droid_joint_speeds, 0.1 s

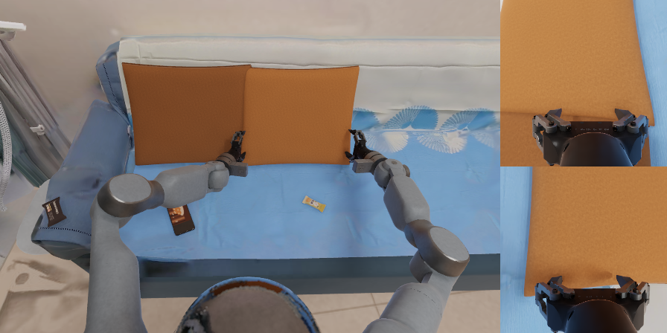R joints 0 47 -48 39 -8 16 -6, 829 -430 121, 89 18 -41, 42 0 91, 96. L joints 157 75 -82 -61 -39 13 -17, 815 2 126, 86 -34 -37, -40 -1 -92, 96. Camera 2 4 1020, 61 -2 -79, -1 -100 2

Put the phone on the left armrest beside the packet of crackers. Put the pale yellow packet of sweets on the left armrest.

[0.01, -0.49, 0.09, 0.89, 0.31, -0.49, -0.54, 0.07, 0.04, -0.61, -0.49, -1.28, -0.78, 0.91, -0.81, 0.07]
